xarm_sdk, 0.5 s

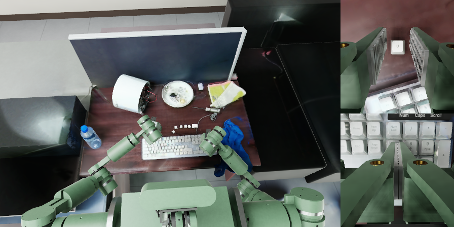R 434 -213 41, 26 0 -97, 1 -100 0, 0. L 542 73 35, 33 -11 -94, -30 -95 0, 25. Camera -30 21 1201, 50 -3 -87, -7 -100 0
right.set_servo_cartesian([433.6, -213.5, 41.3, -179.9, -14.9, 0.6])
right.set_gripper_position(0)
left.set_servo_cartesian([542.3, 73.2, 35.4, 179.8, -20.1, -17.4])
left.set_gripper_position(249)

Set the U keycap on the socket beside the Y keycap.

left.set_servo_cartesian([542.2, 74.1, 20.3, 179.9, -20.1, -17.4])
left.set_gripper_position(243)
